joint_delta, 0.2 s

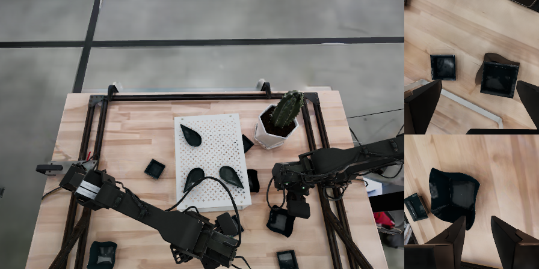R joints 7 65 35 -51 -23 25, -90 -280 74, -41 11 -91, 87 -25 -42, 26. L joints -23 132 127 -73 0 41, -205 3 137, -10 -22 -97, -44 89 -15, 79. Camera -191 22 914, 39 -1 -92, -2 -100 0

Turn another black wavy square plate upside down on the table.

R523519476553503525506 L500500500500500500501
